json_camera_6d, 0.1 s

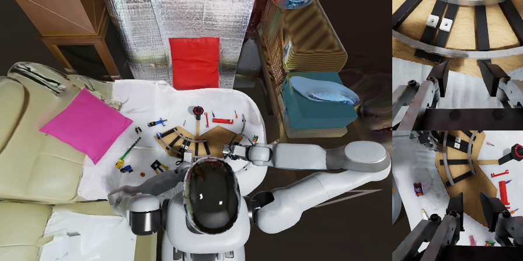R 160 107 1143, -38 1 92, 21 -97 10, 25. L -43 183 1368, 3 -11 99, 100 7 -3, 43. Camera 1396, -1 -47 -88
{"right": {"position": [0.160, 0.107, 1.143], "rotation": [-0.901, -0.230, -0.369, 0.210, -0.973, 0.095], "gripper": 0.025}, "left": {"position": [-0.043, 0.183, 1.368], "rotation": [0.066, -0.991, -0.114, 0.997, 0.069, -0.026], "gripper": 0.043}}

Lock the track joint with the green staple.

{"right": {"position": [0.160, 0.107, 1.143], "rotation": [-0.901, -0.229, -0.369, 0.209, -0.973, 0.094], "gripper": 0.026}, "left": {"position": [-0.059, 0.200, 1.354], "rotation": [0.080, -0.996, -0.046, 0.996, 0.082, -0.044], "gripper": 0.044}}
